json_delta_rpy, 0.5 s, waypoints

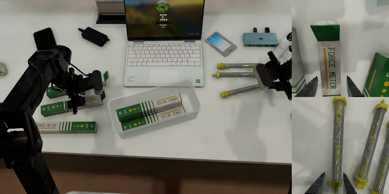R 467 -325 34, 1 45 -89, 94 29 16, 26. L 391 302 48, 2 -17 -99, -97 -24 3, 43. Camera 3 4 850, 45 9 -89, 5 -100 -7

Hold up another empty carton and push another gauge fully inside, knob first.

{"right": {"position": {"x": 4.3, "y": 10.0, "z": -22.6}, "rotation": {"roll": -0.1, "pitch": -0.5, "yaw": -0.4}, "grip": 0.05}, "left": {"position": {"x": 4.6, "y": -4.8, "z": -21.3}, "rotation": {"roll": 0.0, "pitch": -0.4, "yaw": 0.5}, "grip": 0.36}}
